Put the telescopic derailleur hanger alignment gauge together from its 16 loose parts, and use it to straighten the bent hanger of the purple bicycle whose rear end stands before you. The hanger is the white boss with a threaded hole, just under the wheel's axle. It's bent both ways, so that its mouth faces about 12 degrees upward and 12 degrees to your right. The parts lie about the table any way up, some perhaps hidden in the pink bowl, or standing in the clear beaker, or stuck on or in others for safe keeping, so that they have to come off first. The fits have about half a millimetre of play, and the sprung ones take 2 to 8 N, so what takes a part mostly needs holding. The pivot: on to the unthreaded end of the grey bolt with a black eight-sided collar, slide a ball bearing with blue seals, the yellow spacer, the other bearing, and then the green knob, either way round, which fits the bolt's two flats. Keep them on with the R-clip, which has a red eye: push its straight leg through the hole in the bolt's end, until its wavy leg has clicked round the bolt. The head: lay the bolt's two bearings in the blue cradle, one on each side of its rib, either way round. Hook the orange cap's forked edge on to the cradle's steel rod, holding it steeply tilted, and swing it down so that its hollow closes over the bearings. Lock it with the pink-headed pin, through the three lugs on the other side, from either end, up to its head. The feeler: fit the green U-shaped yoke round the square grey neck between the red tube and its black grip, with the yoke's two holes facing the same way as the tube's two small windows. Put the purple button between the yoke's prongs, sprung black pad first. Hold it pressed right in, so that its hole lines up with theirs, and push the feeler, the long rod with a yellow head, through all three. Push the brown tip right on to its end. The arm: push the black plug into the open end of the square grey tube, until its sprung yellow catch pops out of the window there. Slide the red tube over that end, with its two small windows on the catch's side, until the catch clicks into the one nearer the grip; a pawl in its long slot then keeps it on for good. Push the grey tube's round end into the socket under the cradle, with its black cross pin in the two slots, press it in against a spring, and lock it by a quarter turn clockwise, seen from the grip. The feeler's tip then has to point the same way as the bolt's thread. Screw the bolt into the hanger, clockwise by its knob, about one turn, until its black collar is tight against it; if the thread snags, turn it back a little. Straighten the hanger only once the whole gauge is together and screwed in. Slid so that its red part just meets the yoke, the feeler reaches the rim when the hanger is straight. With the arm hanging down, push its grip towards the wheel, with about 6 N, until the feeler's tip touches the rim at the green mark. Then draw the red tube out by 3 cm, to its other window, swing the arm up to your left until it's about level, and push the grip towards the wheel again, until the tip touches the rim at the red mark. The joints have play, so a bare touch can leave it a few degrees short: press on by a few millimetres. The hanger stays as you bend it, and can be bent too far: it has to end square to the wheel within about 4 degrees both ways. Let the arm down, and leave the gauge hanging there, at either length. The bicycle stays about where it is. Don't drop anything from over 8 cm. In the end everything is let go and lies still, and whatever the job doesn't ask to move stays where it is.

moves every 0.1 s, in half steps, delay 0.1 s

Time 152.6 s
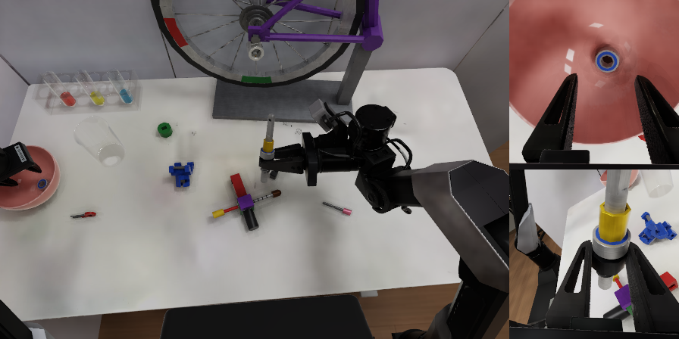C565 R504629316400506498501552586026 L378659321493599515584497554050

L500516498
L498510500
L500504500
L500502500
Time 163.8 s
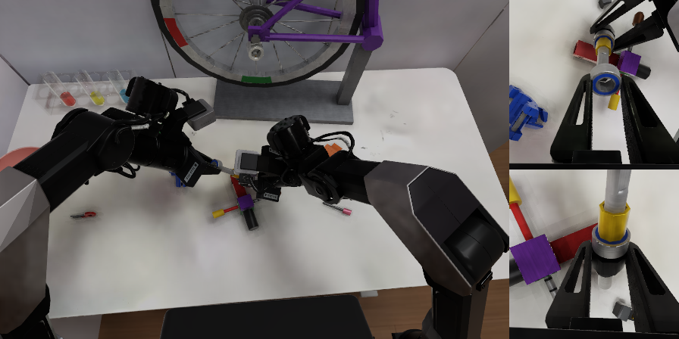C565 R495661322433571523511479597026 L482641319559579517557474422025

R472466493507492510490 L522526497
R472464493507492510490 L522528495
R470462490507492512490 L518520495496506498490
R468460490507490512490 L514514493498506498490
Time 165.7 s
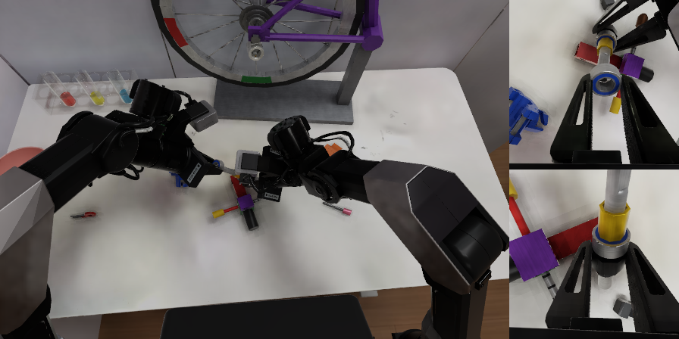C565 R495662322434572523512480597026 L482642319559579518558474423025

R468460490507490512490 L514514495496506498490
R468460490507490512490 L512516495494506498490
R468460492507492512490 L510512497494508494490
R470462490507492512490 L506510498492510492490
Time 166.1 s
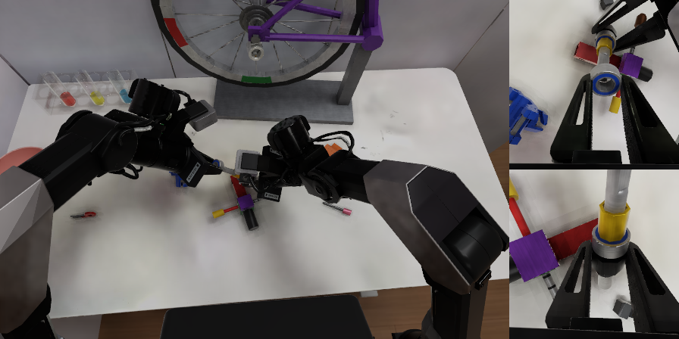C565 R495662322434572523511480597026 L482642319560578517557473423025

R470462490507490512490 L502508500492510492490
R472462491507492512490 L500508502492508492490
R474464493507492510490 L500510502494506494490
R474466491508492508490 L500510502496504498490
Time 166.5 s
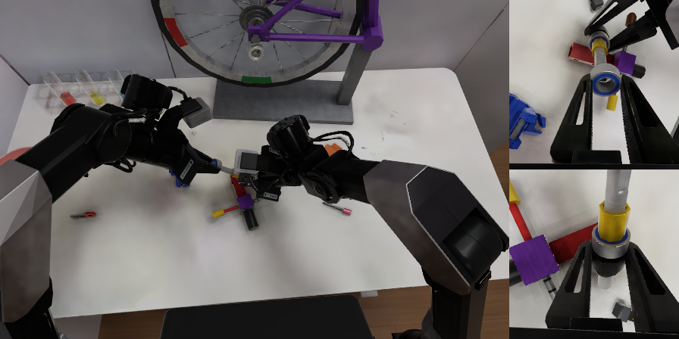C565 R494661322433570522511479597026 L482641319565575511551467421025

R476468491508492508490 L502512502
R478470491506494508490 L504514502
R478470491506494508490 L504516502
R478470491506494508490 L504516502
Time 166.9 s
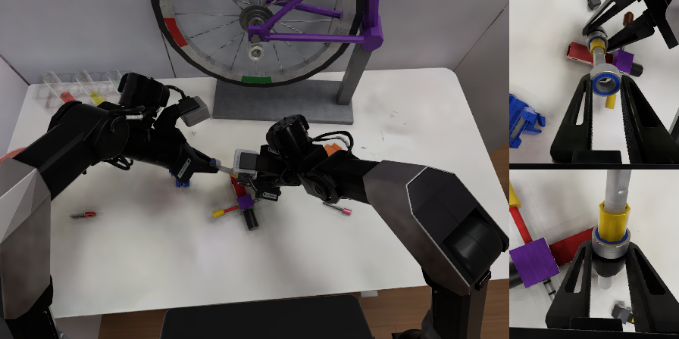C565 R494661322432570523511479597026 L481640319566575510551466421025

R480470491506494508490 L504516502
R480470491506492508490 L504516502
R480470491506492508490 L504516502
R480470493506492508490 L504516502
R480470493506494508490 L506516502
R480470491506494508490 L504516502
R478470491506494508490 L504516502
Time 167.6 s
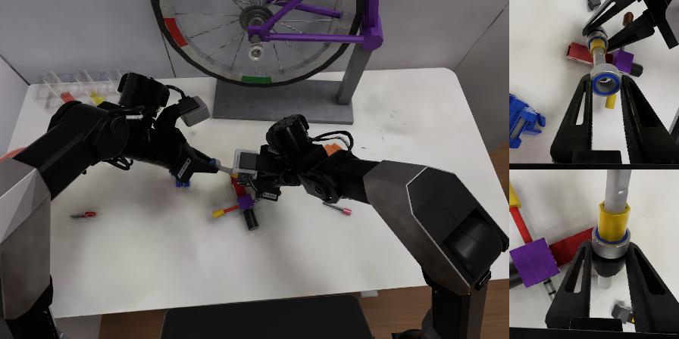C565 R494660322432570523511479597026 L481640319566575510550466421025

R478470491506494508490 L504516502
R480470491508492508490 L504516502
R480470493508492508490 L502512502
R480470491506492508490 L498508504500500502490
R480472491506494508490 L494502504
R482474493506494508490 L490498501502500504490
R484476493504494506490 L488496503
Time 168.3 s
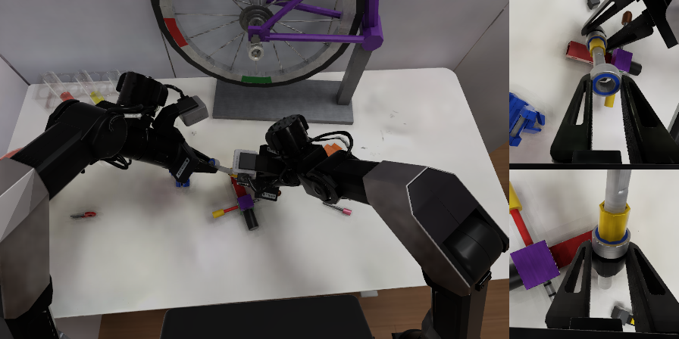C565 R493660322431569523510478597026 L480639318566575509550465421025

R488482493502496504490 L488496503
R492488496 L490502507502498504490
R498494498 L494508506
L496510508
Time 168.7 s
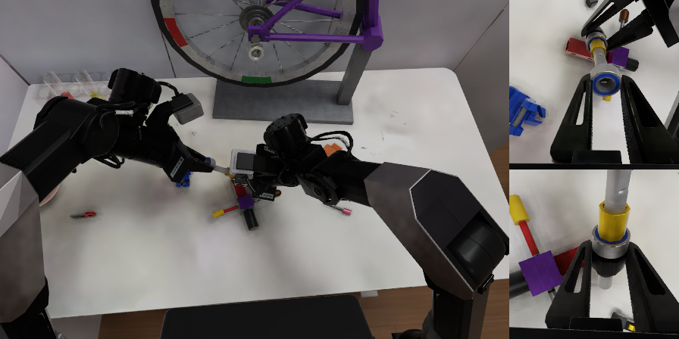C565 R491657321430567522509477597026 L479637318566575510550466420025

L496512508
L496514508
L496514508
L496514508
L495514510
L495514510
L495514510
L498514508
L496514508
L495514510
L498514508
L498514508
L492510506502494508490
L488506501503492512490
L490504499505494512490
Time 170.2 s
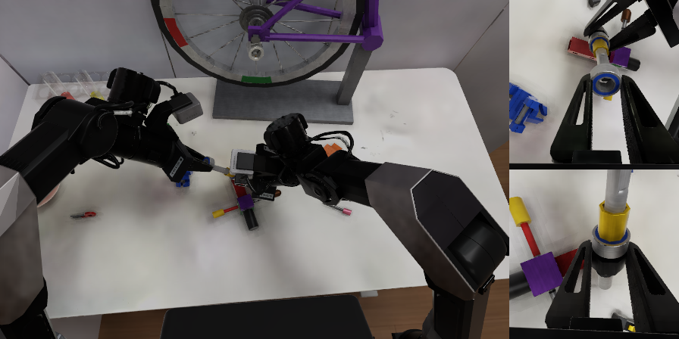C565 R491657320429567522508477597026 L478636318564576512552468421025

R502504502 L492504500503496510490
R504506504 L496512502500496506490
R506508504 L498518502
R506506504 L498518502
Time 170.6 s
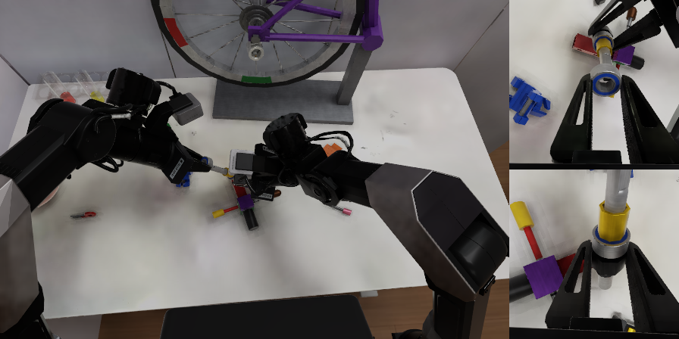C565 R490656320428566522508477597026 L478636317561578515555472421025

R504506502 L498516502
R502504502 L496516502
R502504502 L496514502
R502504502 L496514502
R502504502 L496514502
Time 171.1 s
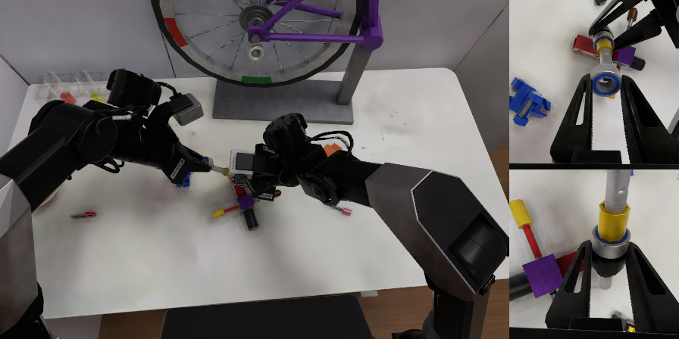C565 R491656320429567522508477597026 L478636318561578515555472421025

R502502502 L498514500
L498512500
L498510500
L498508500
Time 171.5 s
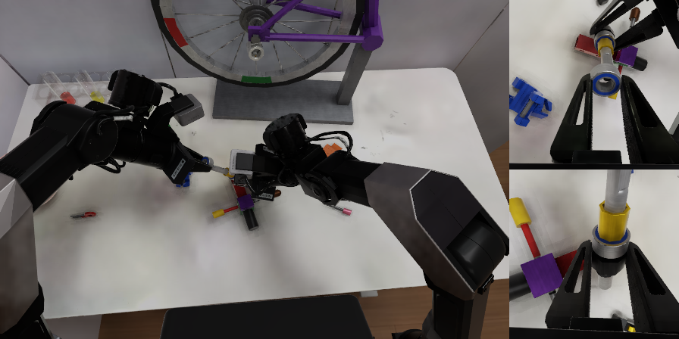C565 R491657321429567522508477597026 L478637318561578515556472422025

L498508500
L498508500
L498508500
L498508500
L498508500
L496506500
L496506500
L498506500
L498506500
L492500496
L487492489498500498490
L489492489
L493492490
R502506500 L498498492
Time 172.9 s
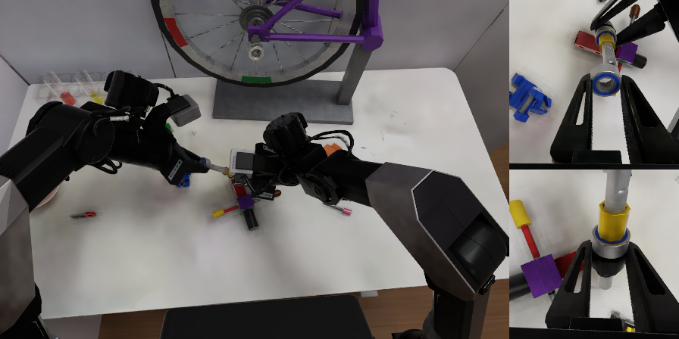C565 R491656321429566522508476597026 L477637317561578515556471422025

R502508500 L502504494498502502490
R502508500 L502504494
R502508500 L502502494
R502506500 L502502494
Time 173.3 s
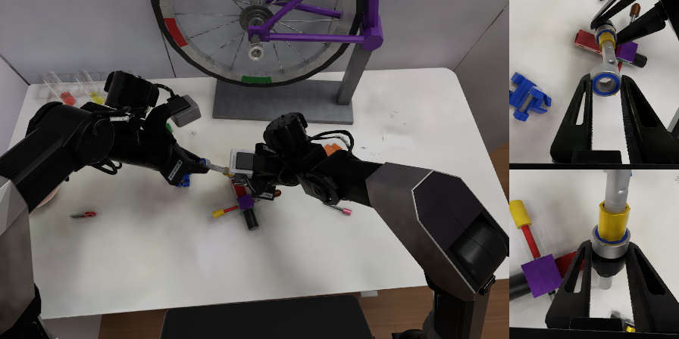C565 R491656321429566522508477597026 L477637317560578515556472422025

R502504500 L502500496
L502500496
L502500496
L502500496
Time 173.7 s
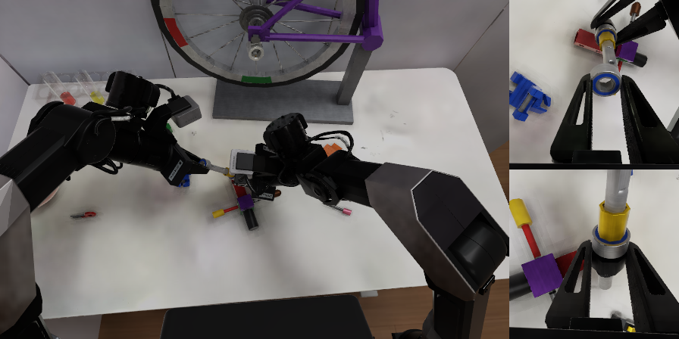C565 R491656320429567522508477597026 L477637317560579514556471422025

L502498496
L502498496
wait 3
L500488498502500496490
L498478496504500494490
L500478496504500494490
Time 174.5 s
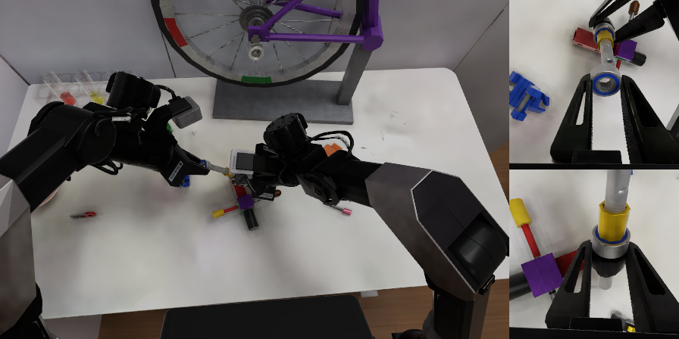C565 R491656321429566522508476597026 L477637316560578514555471422025

R502504498 L502482498504500496490
R502506496 L502490502
R502508496 L502496504
R502506498 L502494504
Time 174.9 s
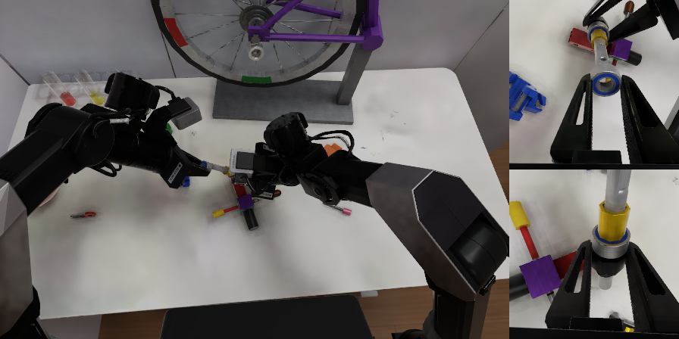C565 R491656321428566523508476597026 L477636315561578513555470422025

R500504498 L500492504
L500490504
L500490504
L500490504
L500490504
L500490504
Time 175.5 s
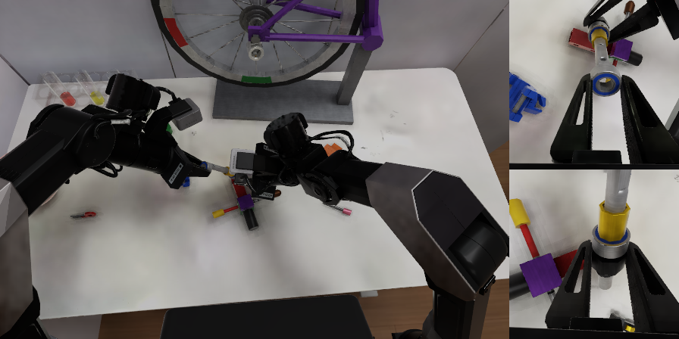C565 R491656321429566522508476597026 L477637315561578513555470422025

L500492504
L500494504
L498494502
L498496502
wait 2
L500498506502498502490
L504498508
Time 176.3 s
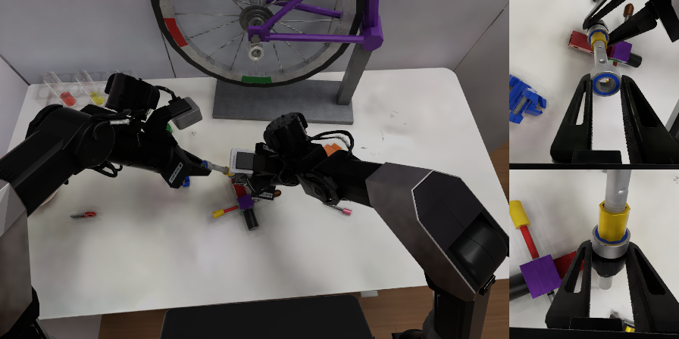C565 R491656321428566522508476597026 L478636316562577514554471421025

L506502506
R504504502 L508506500498502500490
R504502504 L508512500
R504502504 L508512502496502498490
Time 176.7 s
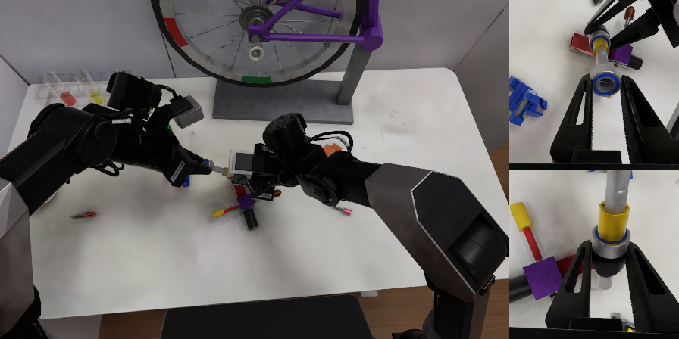C565 R490656320428566522508476597026 L478636316562577515555471422025

R504502502 L506510500
L504508500
L502502500
hold
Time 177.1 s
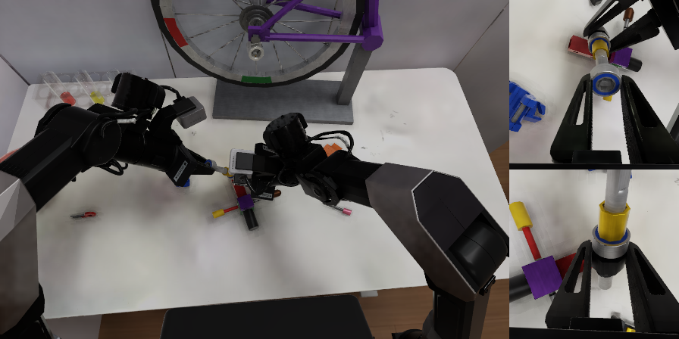C565 R490656320428566522508476597026 L479637317563577513554470422025

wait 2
L504508500
L508514502
L516524507
L522532507
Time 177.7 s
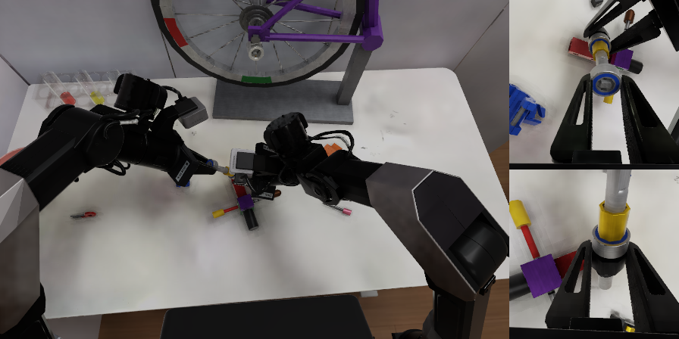C565 R491656321429566522508476597026 L480639317563577514554470422025

L518528505
L514522503502500504490
L512518503
L510516503502498502490
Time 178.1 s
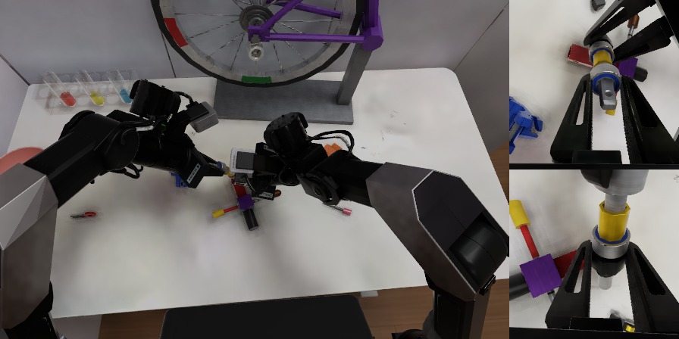C565 R491656321429566522509476597026 L484643318562577514554470421025

L508512502
L506510502502498502490
L506508502
L506510502
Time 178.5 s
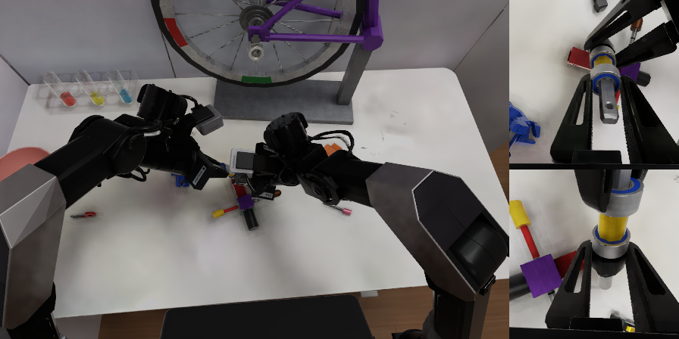C565 R491656321429566522509477597026 L485645319562577515555471422025

L502502502
L498496504502502500490
L498496502
hold
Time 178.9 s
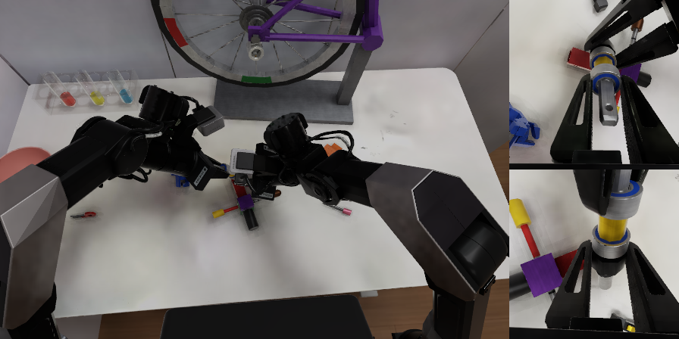C565 R491656321429567522508477597026 L485646318561578515555471422025

hold
hold
hold
hold
L500500502502500500514
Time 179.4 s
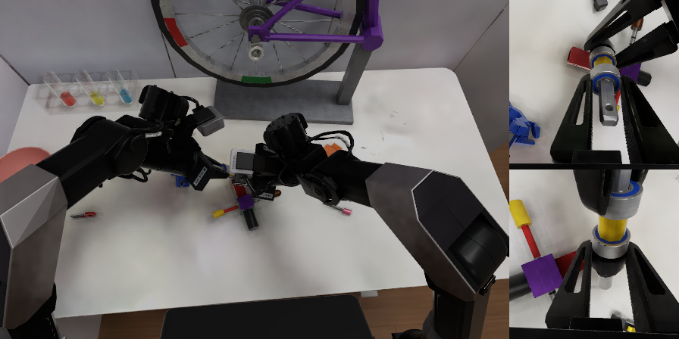C565 R491656321429566522508477597026 L485646318561578515555471422025

L500500502502500500509
L500500502500500500507
hold
hold
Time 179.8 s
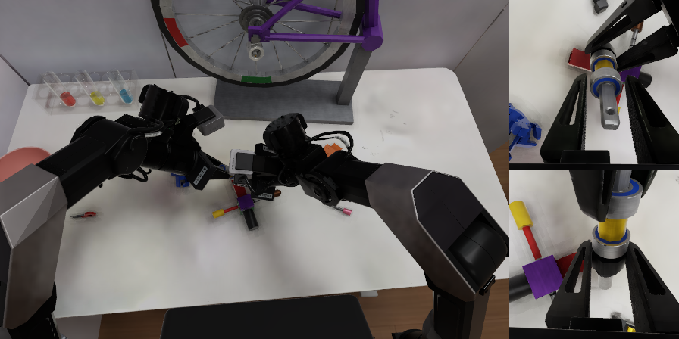C565 R490656320428566522508477597026 L486645319561577515555472421034

hold
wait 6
L494490498
L486482495
L470460494502498498500
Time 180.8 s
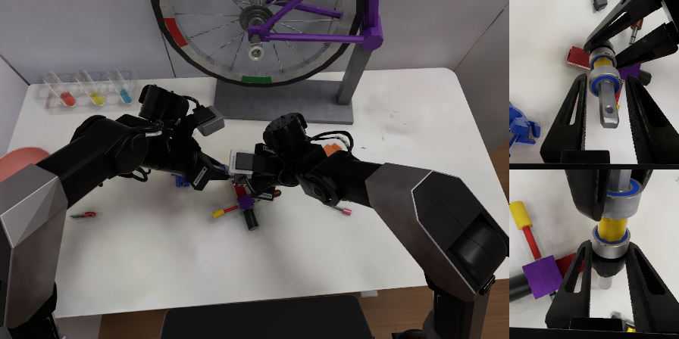C565 R490656320428566522508477597026 L485646318561578514555471422034

L454440494504496498500
L431428512516482499500
L416428530524468499500
L402440545532454498508
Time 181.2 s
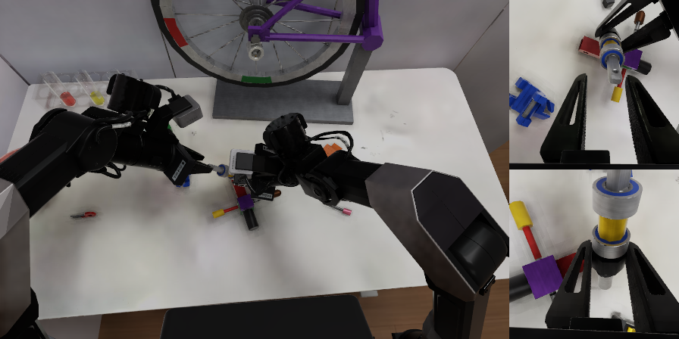C565 R490656320428566522508477597026 L475636319560577523560476424034

L397452555536448498508
L411504557532454500517
L431548560526460499514
L447596559518466499519
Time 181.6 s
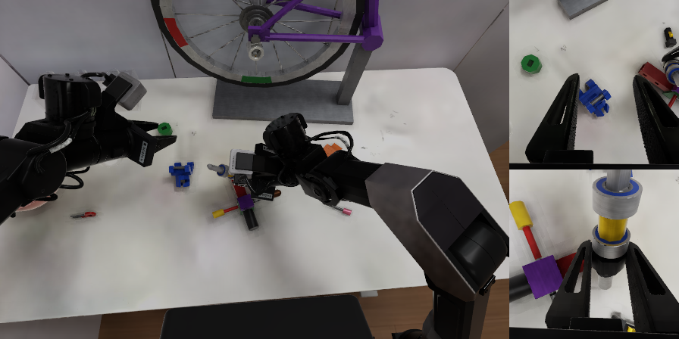C565 R490656320428566522508477597026 L458629332547565559582492444050

L455620560514470501513
L457628562514472501507
L457628562514472499500
L461612552512476499500
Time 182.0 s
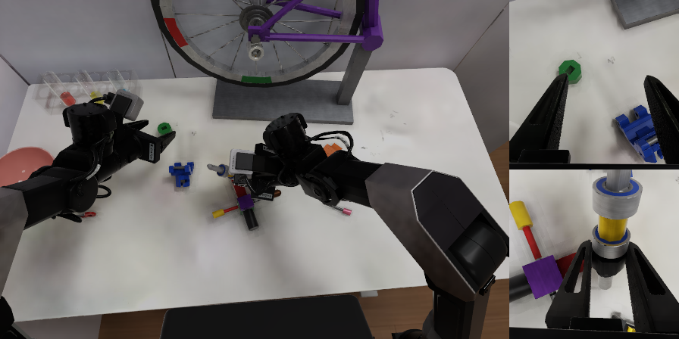C565 R490656320428566522508477597026 L449649346533555577592498461066

L468596542510480501500
L481558523506486500500
L491528510502494500500
L498506502
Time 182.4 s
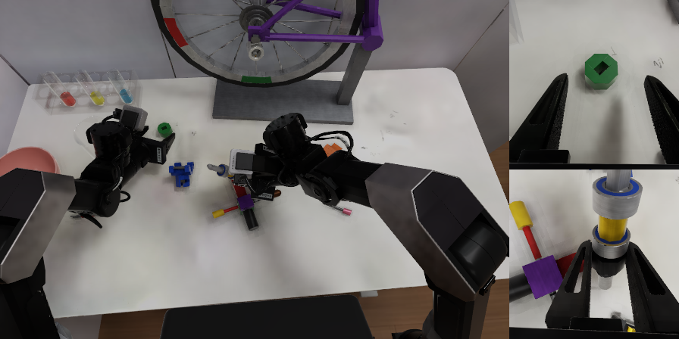C565 R490656320428566522508477597026 L444665353524550583596500472066

hold
hold
L498496500
hold
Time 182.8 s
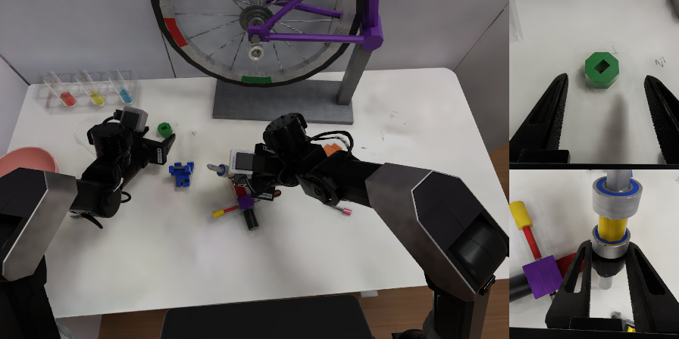C565 R490656320428566522508477597026 L444665353524550583596500473066

hold
hold
L501510510500498498486
L503518518500498498486
L503518512500500500492
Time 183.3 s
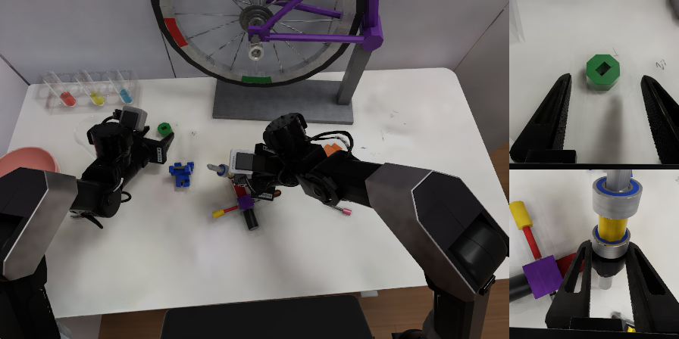C565 R490656320428566522508477597026 L444665354523549584596500473057

L505518512
L505514514
L505516514
L505516512
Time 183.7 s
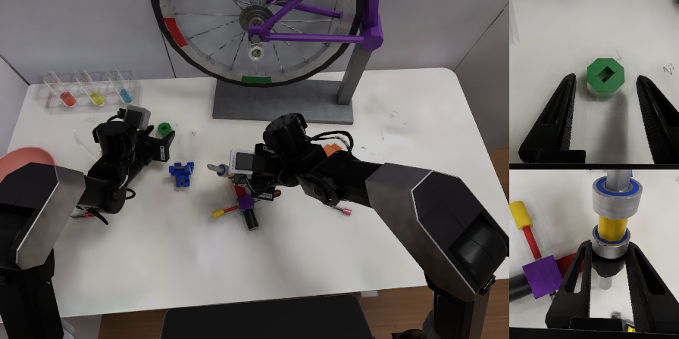C565 R490656320428566522508477597026 L444668357523549584596500474053

L506510508
L505508510
L505508512
L503508510
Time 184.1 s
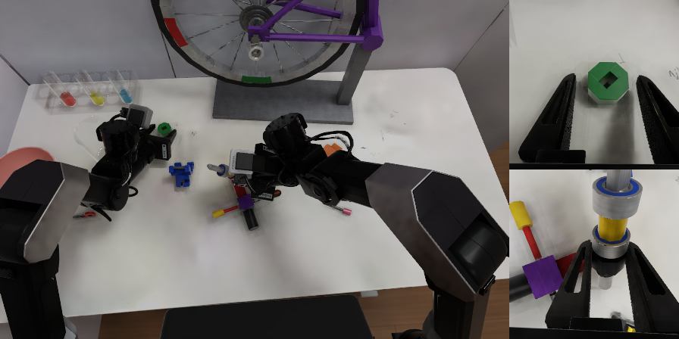C565 R490656320428566522508477597026 L445670359523549584597500474053

L504508504
L502506502
L502504502500500500460
L502504500498500500460
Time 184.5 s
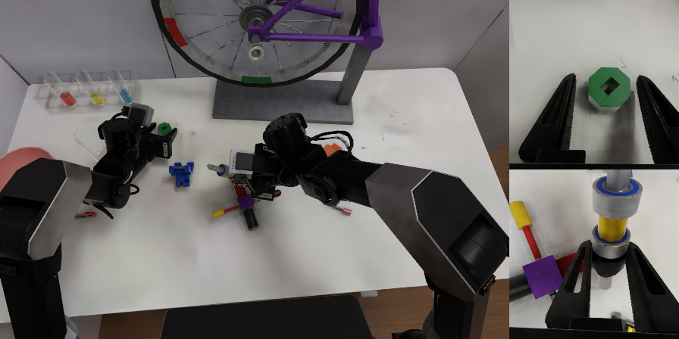C565 R490656320428566522508477597026 L445670360523549584597500474046

L502504500498500500462
L502502500500500500470
L502502500500500500470
L502504498500500500470
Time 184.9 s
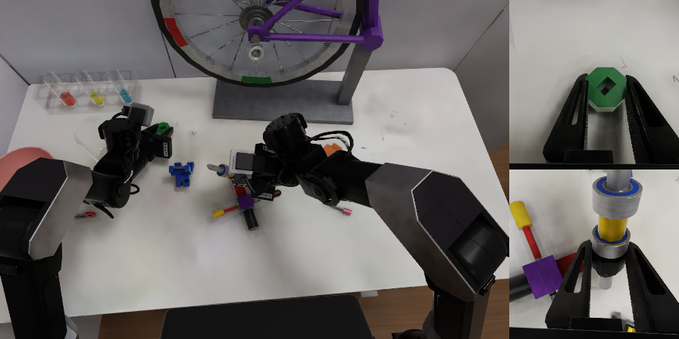C565 R490656320428566522508477597026 L445671360522549584597500474032

L502504498
hold
hold
hold
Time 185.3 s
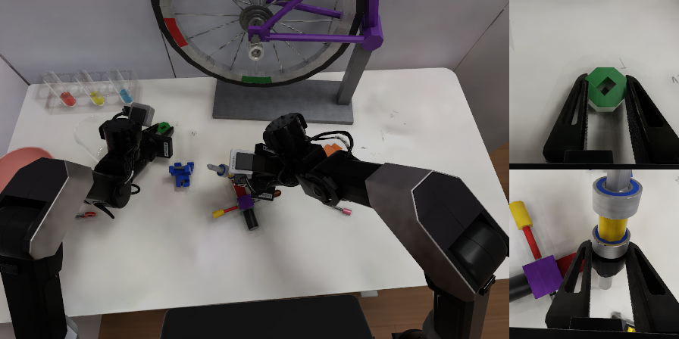C565 R490656320428566522508477597026 L445671360523549584597500474032

R509486490506494504490 L500484500
R517470483512486507490 L500466500
R534440460521472513490 L507444488502506498490
R549420444529462516490 L515418483508512498490
R547424452523472515490 L532410456518526499490
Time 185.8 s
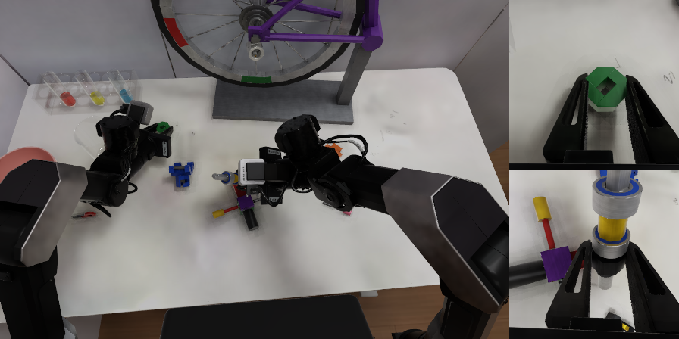C565 R494650314422560516494467594026 L446666359524550583596499472032

R538438466515482511490 L548414430524536497490
R521466483510492507490 L555426407526542497490
R510488495 L559424399528546497490
L559420397530548498490
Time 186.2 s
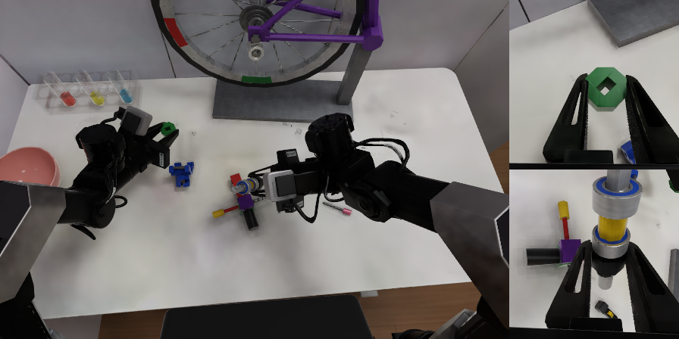C565 R499640309417554512485456589026 L456650345547535581586504448032

L559418397530548498490
L557420397530548498490
L559420397532548498490
L559420397532548498490
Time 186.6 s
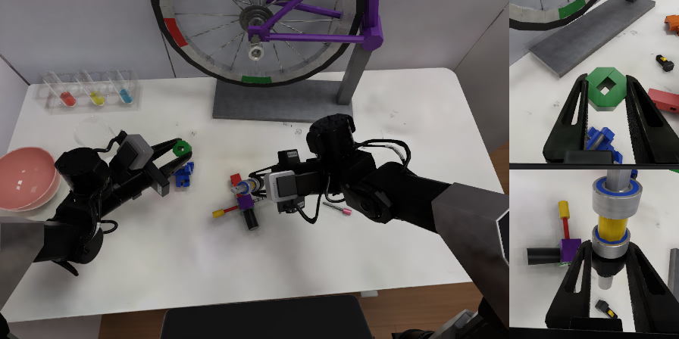C565 R499640309417554513485456589026 L468636325574519565563516424032

L559420397530548498490
L559418397530548496490
L559416397532548496490
L553426407528542497490
